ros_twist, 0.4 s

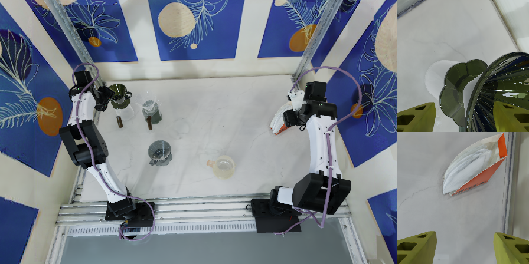R 304 -387 235, 49 -14 -86, 11 -97 22, 47. L 490 433 173, 60 -1 -80, 65 -59 49, 48. Camera -187 -2 971, 51 1 -86, -2 -100 -3

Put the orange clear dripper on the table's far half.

right_twist: {linear: {x: 0.000, y: 0.000, z: 0.000}, angular: {x: 0.00, y: 0.00, z: 0.00}}
right_gripper: {position: 0.048}
left_twist: {linear: {x: -0.088, y: -0.065, z: 0.118}, angular: {x: 0.08, y: 0.01, z: -0.37}}
left_gripper: {position: 0.048}
